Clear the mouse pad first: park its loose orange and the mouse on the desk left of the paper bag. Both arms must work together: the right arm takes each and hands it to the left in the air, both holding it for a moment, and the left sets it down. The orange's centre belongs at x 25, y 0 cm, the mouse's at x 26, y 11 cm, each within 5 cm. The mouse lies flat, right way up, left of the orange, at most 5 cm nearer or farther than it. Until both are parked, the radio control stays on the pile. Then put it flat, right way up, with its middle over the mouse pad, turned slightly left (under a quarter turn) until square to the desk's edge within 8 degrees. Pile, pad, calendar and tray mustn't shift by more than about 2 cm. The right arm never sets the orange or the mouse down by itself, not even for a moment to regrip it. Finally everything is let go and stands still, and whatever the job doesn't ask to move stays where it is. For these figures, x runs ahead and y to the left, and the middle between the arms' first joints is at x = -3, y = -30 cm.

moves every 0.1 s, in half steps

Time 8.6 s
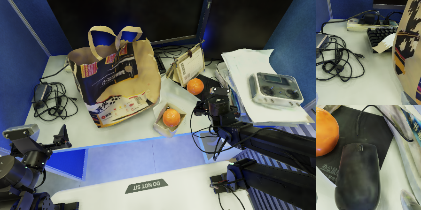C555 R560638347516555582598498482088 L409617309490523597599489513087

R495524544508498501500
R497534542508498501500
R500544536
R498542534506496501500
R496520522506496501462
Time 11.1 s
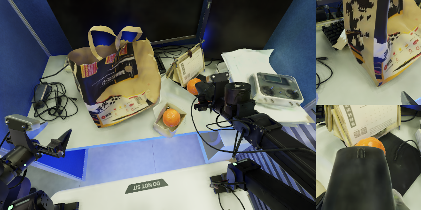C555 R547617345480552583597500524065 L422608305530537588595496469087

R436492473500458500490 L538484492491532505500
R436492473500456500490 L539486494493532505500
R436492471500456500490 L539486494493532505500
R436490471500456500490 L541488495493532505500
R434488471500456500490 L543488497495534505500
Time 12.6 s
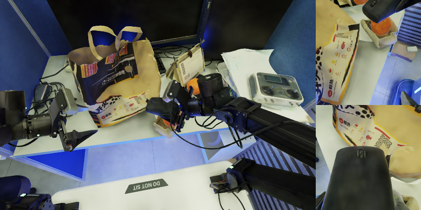C555 R503614327420553527532500595065 L449602308572557541550498414087

R437490463500456502490 L542492503495530505500
R439490464499454504490 L542492503495530505500
R462490473499470504490 L527496498497520504500
R466490474497472504490 L523496496498518502500
R464490474498472502490 L527494496496520501500
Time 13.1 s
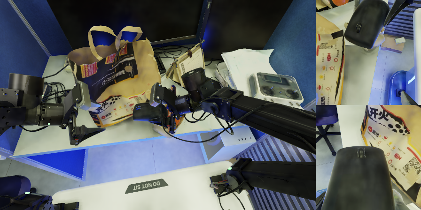C555 R492613322415553506507500600065 L456601310575561526534498406087

R462490471498470502490 L529494499496520501500
R477492478498480502490 L517494495498514500500
R481494481497482504490 L515494494498512500500
R481494481497482504490 L517494495496512499500
R479492480497482504490 L515494494496512499500
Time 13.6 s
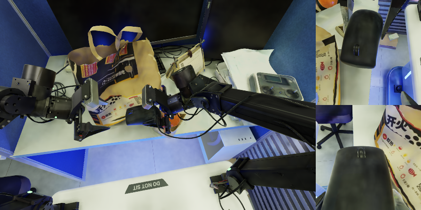C555 R486613319415553495494499600065 L460601311575563518525497403087

R481490481497484504490 L513494494496510499500
R483492481496484501490 L513494494496510497500
R485492481496484501490 L513494494496510497500
R485492481495484503490 L513494492496510497500
R489492482495488503490 L511492492498508498500
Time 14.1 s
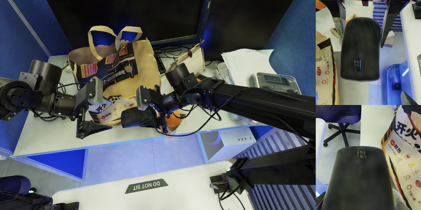C555 R482612318416553488485499599065 L462601311575565513520497402087

R494494485495492503490 L508494491498506498500
R496494487495494503490 L505494493
R498494489495494503490 L503496492
R498492489497494504490 L503494492
R498492489497496504490 L503494494
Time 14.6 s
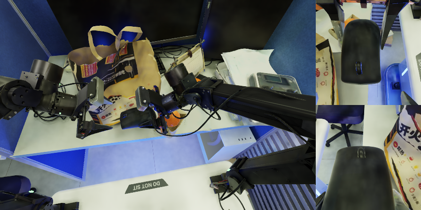C555 R482612317416553486484500599065 L463601311575565512518496402087

R497494493 L503494494
R499496496 L503498496
R500496498
R500498498
hold
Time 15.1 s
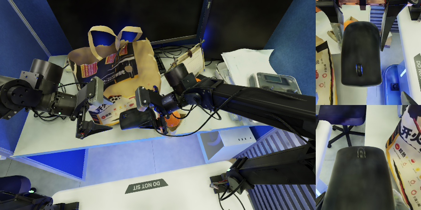C555 R482611316416552485482500598065 L463600310576564511517496402087

hold
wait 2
L518514503
L537530506
L542534513
L534530518
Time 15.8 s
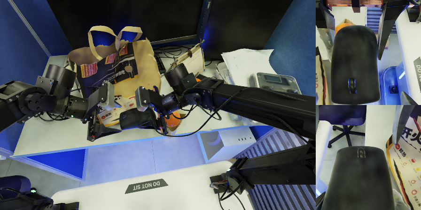C555 R482611316416552485483501598065 L470605310577563508515495401087

L525524518502494500500
L514514514
L512512512
L513514510
L513516510
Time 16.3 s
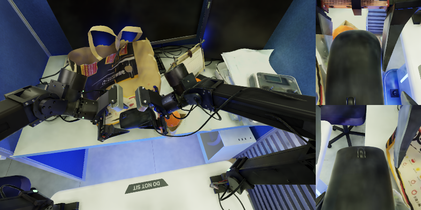C555 R482611316416552485483500598065 L475608311577563509516494401087

L510512512
L508512511
L508512511
L509512510
L507508509
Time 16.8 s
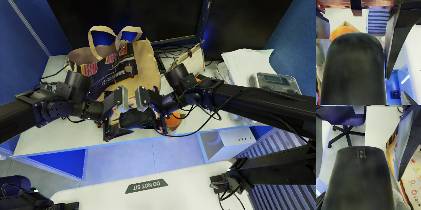C555 R482611316416552485483500598065 L477611312577563509516494401087

L501506508502496502463
L499504508502496502463
L497504508502496502477
L497502506502498502486
L499502506502498502486
L499502506500498502486
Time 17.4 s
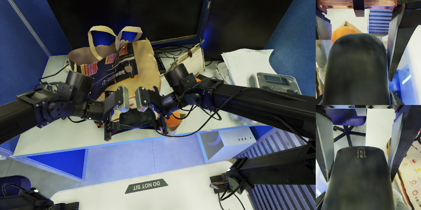C555 R482611316416552484482501598065 L477611312577563509516495401065

L497502506
L497502504
hold
L497502504
L497502504
hold
R500500502500500500522
R500498502500500500522
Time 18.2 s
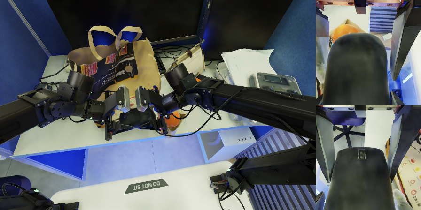C555 R482611316416552485483500598078 L477612313576565511518495402065

R500500500498498500515
R500504498 L505490495501504494490
R503504496 L505492495501504494490
R503502496 L505492495501504496490
L505494497
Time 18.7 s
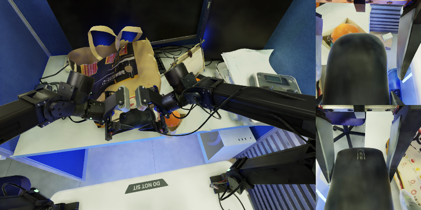C555 R482611316416552485483501598086 L477612313576564510518495402065

R520488501 L473496493502492498490
R541476507500502500500 L443496491502482498490
R551468508 L429500490502478500490
R551474508500504498500 L429506488498476502490
R553482511500508498500 L427508486498472502490
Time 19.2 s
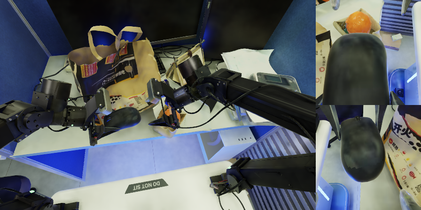C555 R492606319415552488486501599086 L463611311574563524533497406065

R545486509500508498500 L439508488498476502490
R544492515498512498500 L439510492498474502490
R547498522498518498500 L431512491496470501490
R538500518498516498500 L441512490496474501490
R539504519498520498500 L441512490496474501490
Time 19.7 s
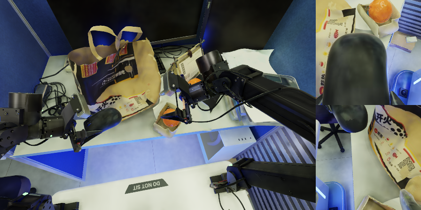C555 R502604324415553499499500600086 L448612309567563539553497415065

R545506524498524498500 L433512489496470501490
R539506523499522496500 L443510491498474502490
R540508525497522495500 L445510489498476500490
R546508528497526495500 L435512489498472500490
R539508523497522495500 L445512489496478499490
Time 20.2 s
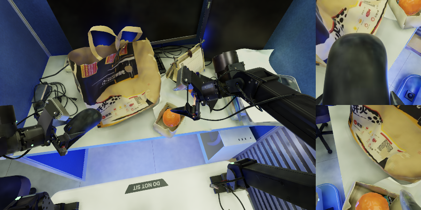C555 R512604330417554514517501599086 L433613307555563554572497430065

R541510523499522496500 L447516489496476499490
R548512528497526495500 L437518490498472500490
R539510525499522496500 L451516492498478500490
R539514525499522496500 L452520494498476500490
R545518532499528496500 L442524494498470498490
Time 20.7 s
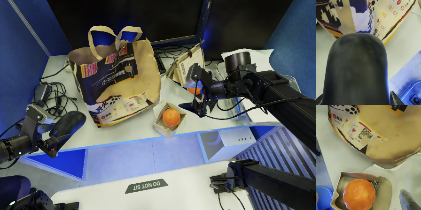C555 R522606336422556527534501594086 L420617306542563565586497448065

R536514528499522496500 L454518498498478500490
R536516530499524496500 L455520501500478500490
R543522535499528496500 L443530501500470500490
R534518528499522496500 L457524501500476500490
R534522530498522498500 L455526505500474500490
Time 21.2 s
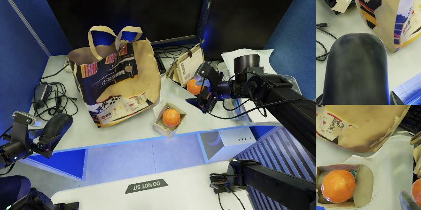C555 R530609342429558540550501587086 L409622306528563573594496467065

R540530537496528497500 L442536505498466500490
R532524530499522496500 L455530503498474502490
R529524533499524496500 L453530504500472502490
R536534540499530496500 L440538506500464502490
R530528529498524498500 L451528504498472502490
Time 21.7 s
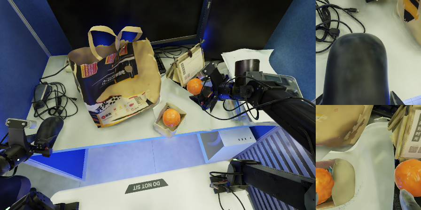C555 R538616349439560551565502576086 L398630307511563577599496489065

R531528533500524498500 L449526504500472502490
R538538543499528496500 L440536504500464502490
R547550548497536495500 L435546503498462502490
R545544548499534496500 L438540506499466504490
R531526533501524496500 L459524505499478504490
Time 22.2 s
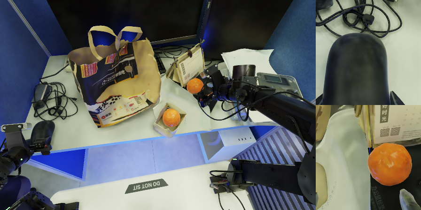C555 R545625358452563561580502560086 L388639308495564577599495511065

R526520529503520496500 L471520503501486504490
R526522529500520498500 L479524503499492504490
R526526527500520498500 L482524501499492504490
R523520522500518498500 L481518503499492504490
R516512515500514498500 L484512501499494504490
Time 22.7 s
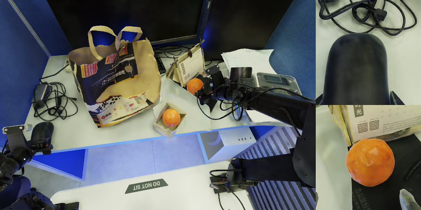C555 R550630363460564566586501550086 L385643309491563577599495515065

R511504508500508498500 L486512500
R507502505 L488516498
R506502503 L490518498
R506500503 L490516500
R506500503 L490516500
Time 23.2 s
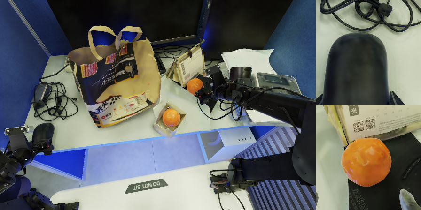C555 R550631363462564567587501549086 L383647309490563577599495516065

R504500503 L490516500
L492510501
L494504499500498502523
L494502499500498502523
L496504497498498502516
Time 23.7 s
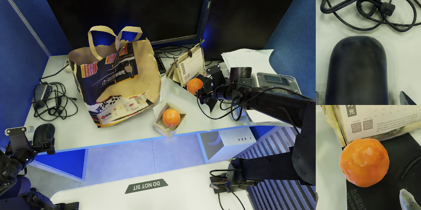C555 R551631363463564567588501548086 L383648310490563577599496516086

L497506495
L499506496
L499506496
L499506496
L498504498
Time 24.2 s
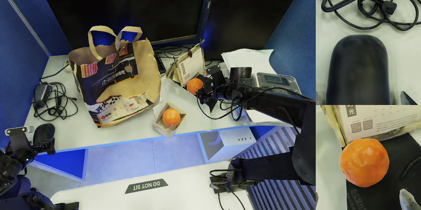C555 R551631363463564567588501548086 L382648309489563577598497517087

hold
hold
hold
R492518523 L503480494
R485536544 L504458488
R485528542 L504462488
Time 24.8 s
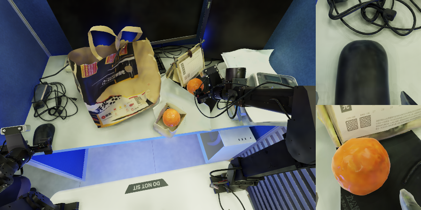C555 R550636367463565566588501548086 L382643308487563577598498518087

R483520542 L514462486499502494500
R480524545 L519452485499504492500
R478530545 L527444486502508490500
R481528543 L537448486500510488500
R487514528 L546450489500512486500
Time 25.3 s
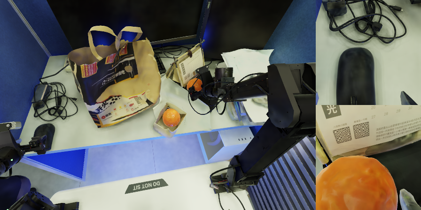C555 R546644376463565567588501548086 L386630305492563577599494515087

R494500513 L550450490501514484500
R499494506504500501472 L560454494503518480500
R499496504502500500472 L568454495504520476500
R502498502502500498482 L574456496504522474500
R502498502502500498484 L575456498506522475500
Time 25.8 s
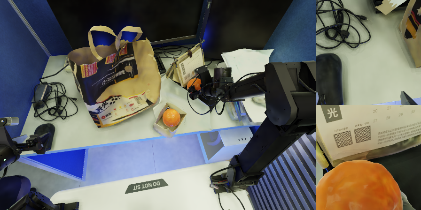C555 R545644377462564567588501548074 L399619304511561579598480501087

R502496502502502498485 L551472498505516483500
R506470491504500501485 L541476499503512484500
R510444477504498501490 L542474501501512484500
R507426471506492503490 L550470502503514482500
R500446478505492505490 L536478500502510486500
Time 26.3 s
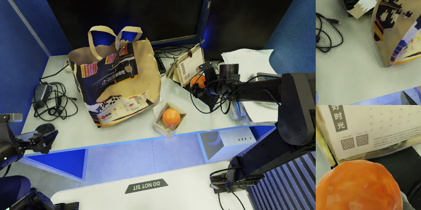C555 R547635374463562569588499548073 L409614304526558577595470491087

R492452472503488505490 L538478500502510486500
R490442464505488505490 L548476502501514484500
R486432463507486505490 L550474502501514482500
R478438460509482506490 L555474501499514480500
R469444452511480508490 L561472502497516479500
